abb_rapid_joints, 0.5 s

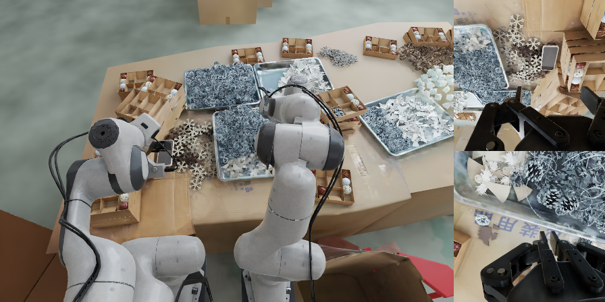R joints -9 27 -4 -109 1 135 54, 615 -300 101, -1 0 -100, 93 37 -1, 12. L joints 3 -63 9 -161 3 125 5, 342 234 388, 46 -1 -89, -3 100 -3, 88. Camera -154 -38 1142, 54 2 -84, 0 -100 -2
T_ROB_R: MoveAbsJ [-8.8,27.1,-3.7,-108.8,1.1,134.9,54.4], vmax, fine, tool0;
T_ROB_R: g_MoveTo 12.2;
T_ROB_L: MoveAbsJ [3.3,-63.1,8.8,-161.1,2.6,125.4,5.0], vmax, fine, tool0;
T_ROB_L: g_MoveTo 87.6;

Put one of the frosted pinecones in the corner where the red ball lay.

T_ROB_R: MoveAbsJ [-10.3,27.3,0.2,-108.1,-1.4,134.6,34.7], vmax, fine, tool0;
T_ROB_R: g_MoveTo 50.3;
